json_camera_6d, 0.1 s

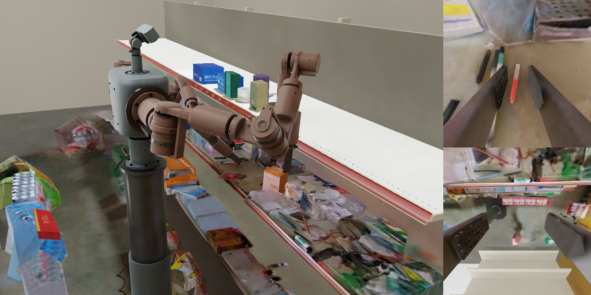R 185 50 1438, -2 94 34, 37 32 -87, 82. L 78 63 2239, 68 58 45, 31 33 -89, 29. Camera 852, 0 -94 -34
{"right": {"position": [0.185, 0.050, 1.438], "rotation": [0.930, -0.108, 0.353, 0.368, 0.323, -0.872], "gripper": 0.082}, "left": {"position": [0.078, 0.063, 2.239], "rotation": [0.662, -0.748, -0.050, 0.306, 0.331, -0.893], "gripper": 0.029}}

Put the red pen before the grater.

{"right": {"position": [0.185, 0.050, 1.438], "rotation": [0.930, -0.107, 0.352, 0.367, 0.322, -0.873], "gripper": 0.082}, "left": {"position": [0.077, 0.067, 2.240], "rotation": [0.663, -0.747, -0.049, 0.307, 0.330, -0.893], "gripper": 0.000}}
